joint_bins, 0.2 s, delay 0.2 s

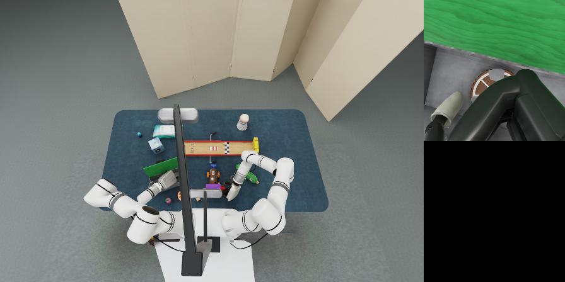R joints 50 -96 39 -67 -60 -76 -198, 207 -79 35, 44 42 -79, -87 -1 -49, 22, tips -17 97 116, -34 122 143, -32 80 87, -42 81 67, -56 83 55. L joints -31 -77 21 -98 87 66 68, 264 264 41, 19 22 -96, 54 -84 -9, 81, tips -1 79 136, 10 153 145, 18 80 84, 35 78 77, 50 82 63. Camera -43 -29 1260, 43 1 -90, -2 -100 -2

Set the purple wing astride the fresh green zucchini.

128 128 128 128 128 128 128 12 128 128 128 128 128 128 128 128 128 128 128 128 128 128 128 124 146 128 96 126 127 143 218 128 128 128 128 128 128 128 128 128 128 128 128 128 128 128
